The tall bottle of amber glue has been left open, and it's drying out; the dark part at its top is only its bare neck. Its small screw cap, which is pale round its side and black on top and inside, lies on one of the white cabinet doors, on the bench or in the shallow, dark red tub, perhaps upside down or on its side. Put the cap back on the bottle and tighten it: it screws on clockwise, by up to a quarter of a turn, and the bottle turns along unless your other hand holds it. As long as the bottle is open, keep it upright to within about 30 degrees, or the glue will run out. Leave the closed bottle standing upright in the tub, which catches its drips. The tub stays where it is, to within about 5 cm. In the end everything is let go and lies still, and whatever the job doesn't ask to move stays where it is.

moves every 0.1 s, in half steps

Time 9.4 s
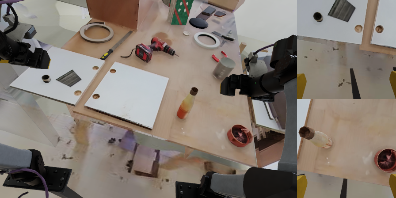C551 R587602349503587550600501492093 L411604363504589546600499492093

L494510508498498500469
L489520519496496500469
L476540537494492500483
L465556552492488498500
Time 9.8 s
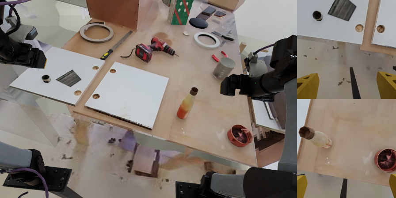C551 R587602349503587550600501492093 L409607366504590543600499494063

L463556554494486500500
L463554560494484500500
L464552562496484500500
L460554562496482500500
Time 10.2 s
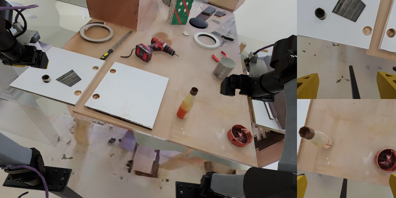C551 R587602349503587550600501492093 L404617374502593538600498500063

L456560563494482500500
L456560563494482500500
L458560563494482500500
L458558563496482500500
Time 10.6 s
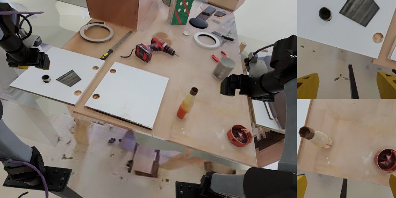C551 R587602349503587550600501492093 L399628382500595532600497507063

L456554565496482500500
L456548565498482502500
L454546569498482502500
L454544569498482502500
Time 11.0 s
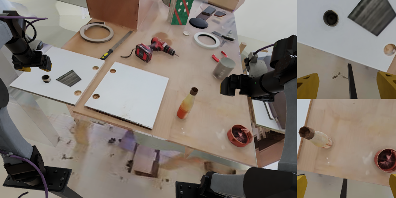C551 R587602349503587550600501492093 L394639391499596526599497514063

L454542567498480502500
L456540561498482502500
L463536550498484502500
L466528542498486502500
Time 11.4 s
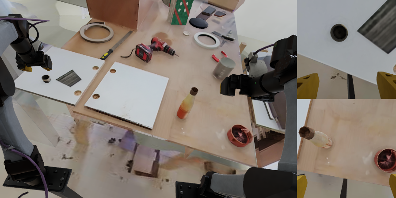C551 R587602349503587550600501492093 L388647399497597523598498521063

L472522536498488502500
L474516530498488502500
L479512521498490502500
L481512515498492500500
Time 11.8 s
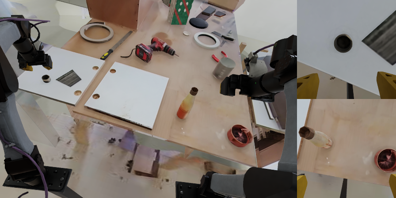C551 R587602349503587550600501492093 L386650403496597522597499524063

L483512513498492500500
L483512513496492500500
L483514513496492500500
L483514511496492500500
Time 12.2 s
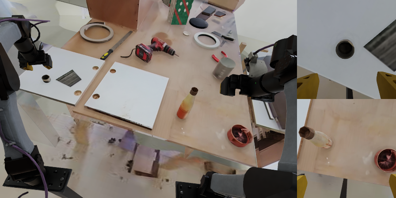C551 R587602349503587550600501492093 L385651406495597522597499526063

L486512503494494500500
L488508501496494500500
L490504499496496500500
L492504496
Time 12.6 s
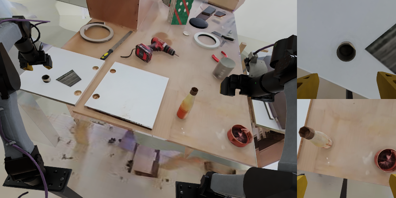C551 R587602349503587550600501492093 L384652406495597522596499527063

L492504496
L492504496
L492504496
L492504496
L494504496
L496504494
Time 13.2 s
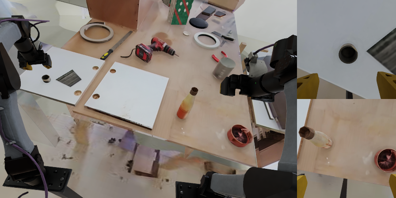C551 R587602349503587550600501492093 L383652407494597522596499528063

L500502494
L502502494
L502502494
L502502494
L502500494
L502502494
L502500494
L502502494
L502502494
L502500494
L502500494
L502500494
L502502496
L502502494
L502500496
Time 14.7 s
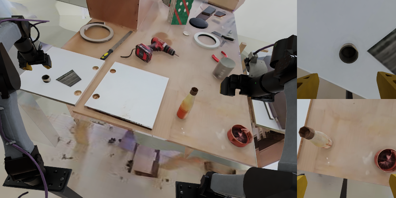C551 R587602349503587550600501492093 L383652407494597522596499528063

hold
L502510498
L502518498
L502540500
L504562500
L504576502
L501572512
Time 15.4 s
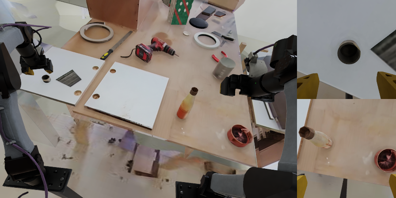C551 R587602349503587550600501492093 L383660405495598518596499529063

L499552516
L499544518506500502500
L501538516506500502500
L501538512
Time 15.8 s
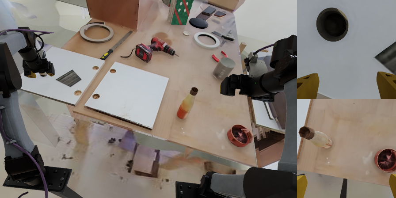C551 R587602349503587550600501492093 L383665406495598519596499529063

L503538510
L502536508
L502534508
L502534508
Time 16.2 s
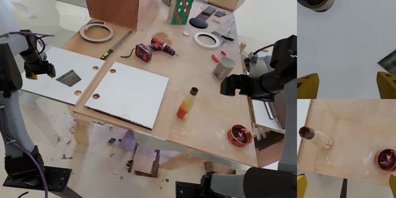C551 R587602349503587550600501492093 L383668407495598519596499529063

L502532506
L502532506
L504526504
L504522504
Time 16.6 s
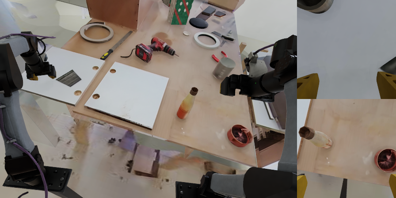C551 R587602349503587550600501492093 L383670408495598520596499529063

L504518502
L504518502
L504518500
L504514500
